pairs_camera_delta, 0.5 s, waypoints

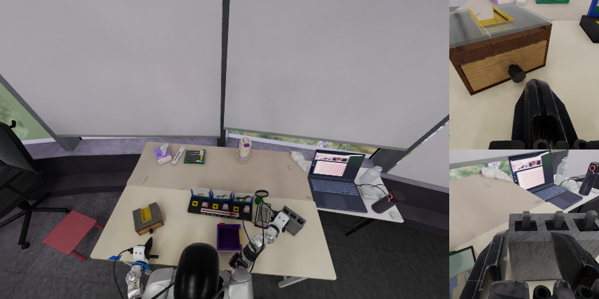R 299 331 890, 64 -33 69, 74 52 -44, 40. L -369 451 886, 6 -55 83, 100 6 -3, 0. Camera 1019, 3 -67 -74

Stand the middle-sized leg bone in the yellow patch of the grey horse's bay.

R: position x=+25 y=-17 z=+28 rotation rx=+0.2 ry=-0.1 rz=-0.3 grip=-1 | L: position x=+0 y=+0 z=+0
